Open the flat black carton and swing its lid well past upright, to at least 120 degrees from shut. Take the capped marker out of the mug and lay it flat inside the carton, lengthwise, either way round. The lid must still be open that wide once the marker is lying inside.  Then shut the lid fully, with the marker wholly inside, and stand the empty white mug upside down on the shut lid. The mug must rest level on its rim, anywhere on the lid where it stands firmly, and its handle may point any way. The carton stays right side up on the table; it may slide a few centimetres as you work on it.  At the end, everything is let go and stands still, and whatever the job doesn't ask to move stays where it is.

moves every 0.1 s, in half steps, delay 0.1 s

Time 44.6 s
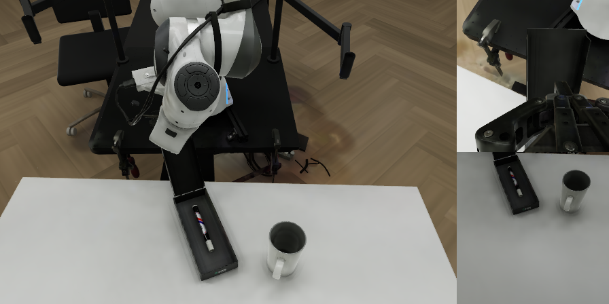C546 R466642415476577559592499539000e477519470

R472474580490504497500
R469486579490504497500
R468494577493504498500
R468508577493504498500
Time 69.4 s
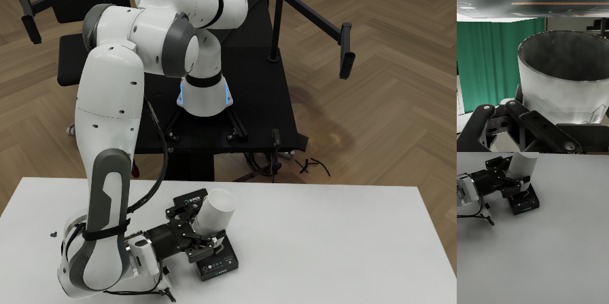C546 R496679366587508549451498587080e459584403

R513518478e480522503
R515516477e480518503
R513512476
R511510477
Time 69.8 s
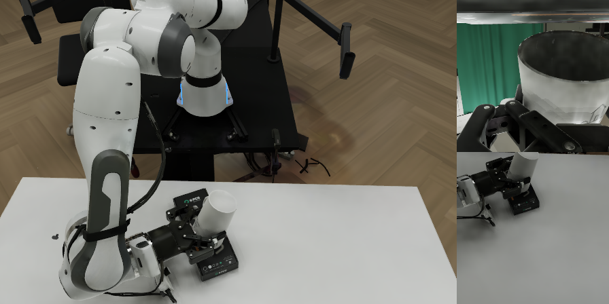C546 R496680367586508550450498587080e457585403

R511512477
R512510481
R510508488
R506506494
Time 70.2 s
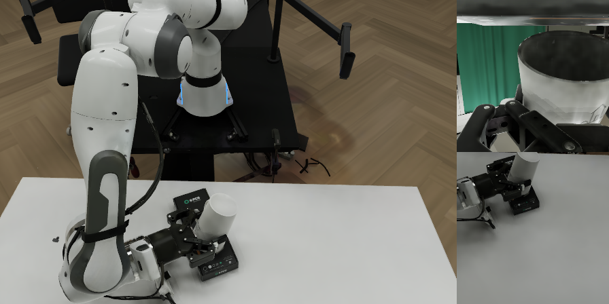C546 R497681364587508549451500587080e456586404

hold
hold
hold
R498496501
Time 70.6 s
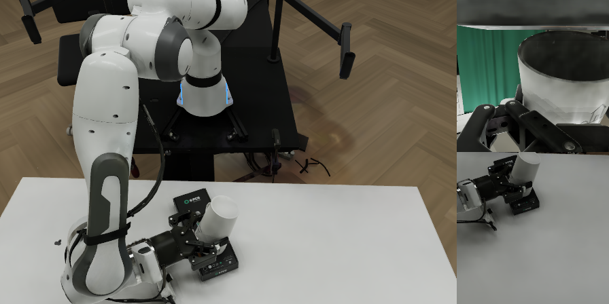C546 R498682363587508549451500587080e456587403

hold
hold
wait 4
R501496502500500500514
R501496502500500500508
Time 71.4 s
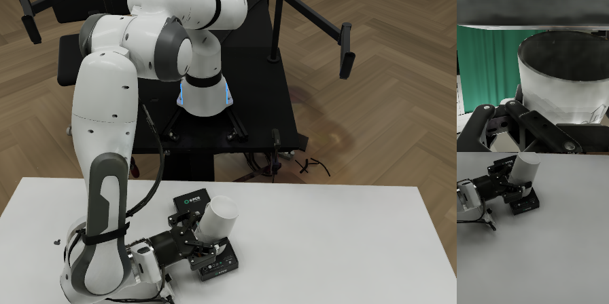C546 R497682363587508549451500587080e456587403

R501496502500500500508
hold
hold
R501504504
